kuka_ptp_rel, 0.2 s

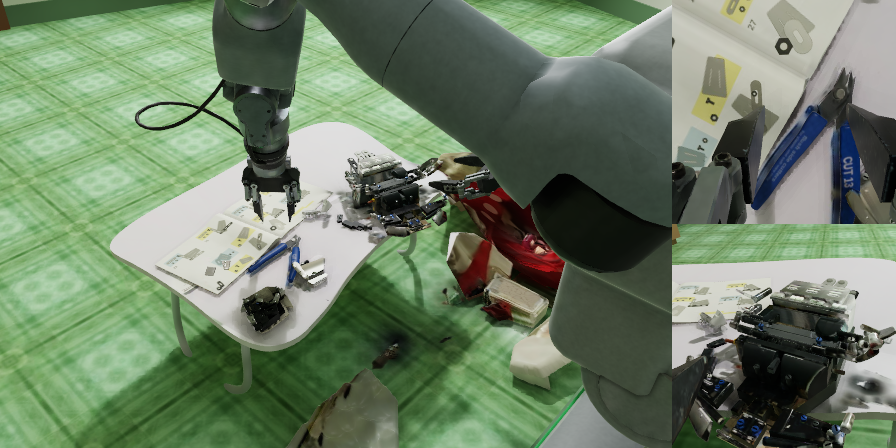R joints -102 71 29 129 17 -13 3, 416 -199 107, 95 16 -28, 16 -99 -2, 101. L joints -52 -79 122 -80 -123 31 10, 575 61 63, 17 -19 -97, -75 -66 0, 46. Camera -119 642 716, 55 -58 -60, -72 -69 0

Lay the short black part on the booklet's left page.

L: PTP_REL {A1 1.56, A2 -1.21, A3 -3.95, A4 0.11, A5 -2.64, A6 2.07, A7 -5.13}
L: GRIP(46.5)
